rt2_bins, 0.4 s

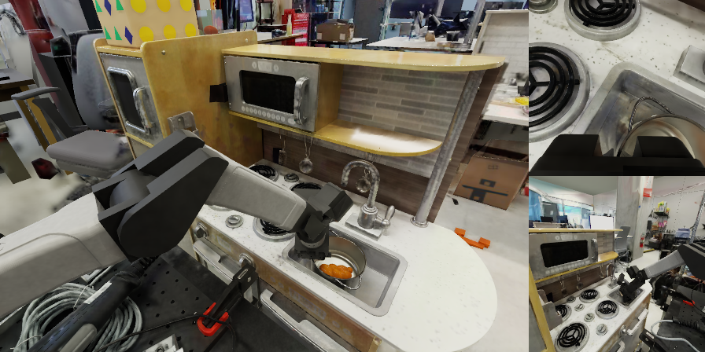R 588 -106 53, 55 26 -79, 49 -87 6, 8. Camera 202 -311 575, 62 57 -54, 66 -75 -4

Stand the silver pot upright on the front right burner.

0 144 116 172 127 97 112 255
